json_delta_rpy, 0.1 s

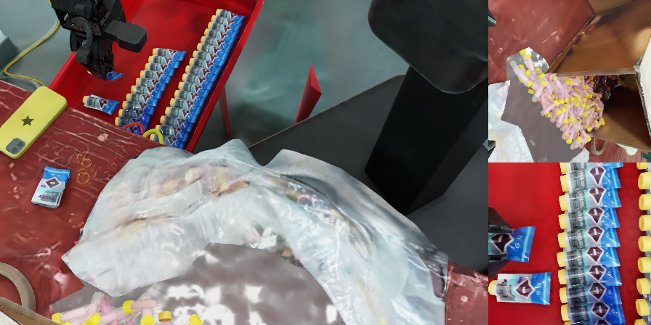R 326 -552 -122, 1 1 -100, 84 55 2, 20. L 259 424 255, 75 -32 -57, -39 -92 1, 105. Camera 528 246 802, -30 -39 -87, -79 61 0

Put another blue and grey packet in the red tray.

{"right": {"position": {"x": 0.4, "y": -1.1, "z": -6.0}, "grip": 0.07}}
